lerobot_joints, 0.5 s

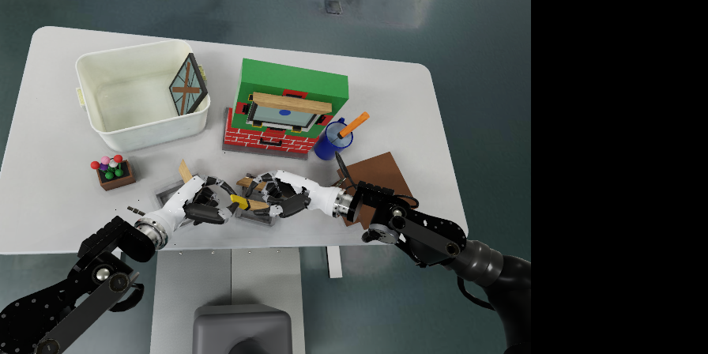R joints 51 -21 19 88 -27 0 -16, 341 75 154, -27 95 16, 87 31 -37, 35, tips -65 119 176, -73 174 192, -67 123 143, -86 121 132, -107 126 124. L joints -22 50 -44 -121 33 16 26, 341 110 174, 16 -99 -5, 86 16 -49, 16, tips 31 117 190, 33 171 200, 40 128 150, 61 130 141, 82 136 135. Camera 195 170 748, 31 -19 -93, 0 -98 20
{"right_j1.pos": 51.0, "right_j2.pos": -21.1, "right_j3.pos": 18.6, "right_j4.pos": 88.4, "right_j5.pos": -27.0, "right_j6.pos": 0.3, "right_j7.pos": -16.2, "right_grip.pos": 40, "right_thumb_x.pos": -65.2, "right_thumb_y.pos": 118.8, "right_thumb_z.pos": 175.9, "right_index_x.pos": -73.2, "right_index_y.pos": 174.1, "right_index_z.pos": 192.0, "right_middle_x.pos": -66.5, "right_middle_y.pos": 122.9, "right_middle_z.pos": 143.1, "right_ring_x.pos": -86.4, "right_ring_y.pos": 121.2, "right_ring_z.pos": 132.4, "right_little_x.pos": -107.2, "right_little_y.pos": 125.8, "right_little_z.pos": 123.9, "left_j1.pos": -21.5, "left_j2.pos": 50.4, "left_j3.pos": -43.8, "left_j4.pos": -120.6, "left_j5.pos": 32.5, "left_j6.pos": 16.1, "left_j7.pos": 25.7, "left_grip.pos": 18, "left_thumb_x.pos": 31.2, "left_thumb_y.pos": 116.9, "left_thumb_z.pos": 190.3, "left_index_x.pos": 33.5, "left_index_y.pos": 171.1, "left_index_z.pos": 199.6, "left_middle_x.pos": 39.8, "left_middle_y.pos": 128.4, "left_middle_z.pos": 149.8, "left_ring_x.pos": 60.5, "left_ring_y.pos": 130.2, "left_ring_z.pos": 140.8, "left_little_x.pos": 81.5, "left_little_y.pos": 135.6, "left_little_z.pos": 134.6}

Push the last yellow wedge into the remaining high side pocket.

{"right_j1.pos": 51.5, "right_j2.pos": -19.1, "right_j3.pos": 18.4, "right_j4.pos": 88.3, "right_j5.pos": -27.1, "right_j6.pos": -1.5, "right_j7.pos": -17.2, "right_grip.pos": 43, "right_thumb_x.pos": -64.9, "right_thumb_y.pos": 119.6, "right_thumb_z.pos": 175.7, "right_index_x.pos": -73.2, "right_index_y.pos": 173.8, "right_index_z.pos": 192.0, "right_middle_x.pos": -66.5, "right_middle_y.pos": 122.9, "right_middle_z.pos": 143.1, "right_ring_x.pos": -86.4, "right_ring_y.pos": 121.2, "right_ring_z.pos": 132.4, "right_little_x.pos": -107.2, "right_little_y.pos": 125.8, "right_little_z.pos": 123.9, "left_j1.pos": -21.5, "left_j2.pos": 50.4, "left_j3.pos": -43.8, "left_j4.pos": -120.6, "left_j5.pos": 32.5, "left_j6.pos": 16.2, "left_j7.pos": 25.7, "left_grip.pos": 0, "left_thumb_x.pos": 31.2, "left_thumb_y.pos": 116.9, "left_thumb_z.pos": 190.3, "left_index_x.pos": 33.5, "left_index_y.pos": 170.9, "left_index_z.pos": 199.5, "left_middle_x.pos": 39.8, "left_middle_y.pos": 128.4, "left_middle_z.pos": 149.8, "left_ring_x.pos": 60.5, "left_ring_y.pos": 130.2, "left_ring_z.pos": 140.8, "left_little_x.pos": 81.5, "left_little_y.pos": 135.6, "left_little_z.pos": 134.6}
